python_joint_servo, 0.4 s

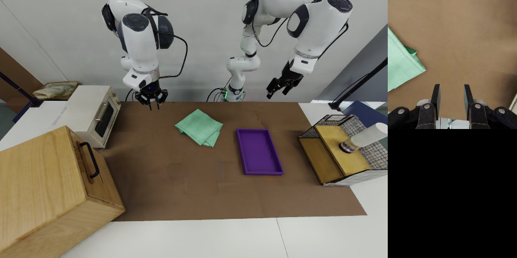R joints 8 6 13 -89 -3 91 10, 541 -188 306, -2 -6 -100, 22 -97 5, 31. L joints 1 -7 -4 -98 -2 88 -18, 509 387 354, -2 -1 -100, 32 -95 0, 89. Camera 1017 -31 799, -58 4 -82, 2 100 4
right.servo_j([0.135, 0.106, 0.221, -1.551, -0.052, 1.585, 0.177])
right.gripper.move(0.031)
left.servo_j([0.021, -0.114, -0.077, -1.702, -0.035, 1.545, -0.312])
left.gripper.move(0.089)

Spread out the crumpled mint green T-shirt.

right.servo_j([0.186, 0.141, 0.270, -1.639, -0.082, 1.722, 0.120])
right.gripper.move(0.032)
